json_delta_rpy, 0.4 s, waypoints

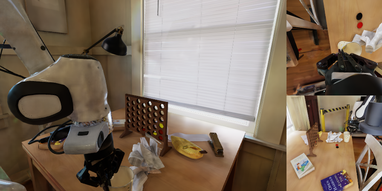R 371 -175 103, 12 -1 -99, 99 -3 12, 6. Camera 181 -494 446, 70 67 -24, 70 -72 1

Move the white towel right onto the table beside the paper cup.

{"arm": {"position": {"x": 9.3, "y": -10.0, "z": 0.5}, "rotation": {"roll": 0.6, "pitch": 0.2, "yaw": 1.1}, "grip": 0.00}}
